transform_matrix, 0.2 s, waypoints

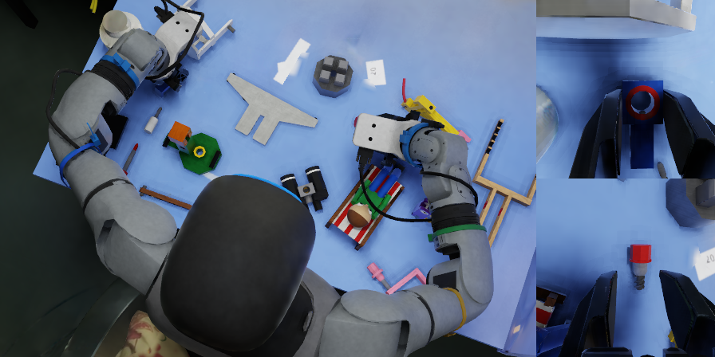R 325 -88 49, 25 53 -81, 92 12 37, 30. L 312 263 22, 27 -10 -96, -35 -94 0, 26. Camera -14 -32 1008, 20 8 -98, 36 -93 0
right matrix: -0.289 0.923 0.252 0.325 0.837 0.116 0.535 -0.088 0.464 0.366 -0.806 0.049; gripper: 0.030
left matrix: 0.897 -0.352 0.269 0.312 -0.336 -0.936 -0.103 0.263 0.288 0.002 -0.958 0.022; gripper: 0.026

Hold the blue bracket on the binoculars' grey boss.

right matrix: -0.289 0.923 0.253 0.326 0.836 0.115 0.536 -0.089 0.466 0.367 -0.805 0.050; gripper: 0.031
left matrix: 0.898 -0.350 0.267 0.312 -0.334 -0.937 -0.105 0.263 0.287 0.005 -0.958 0.014; gripper: 0.000
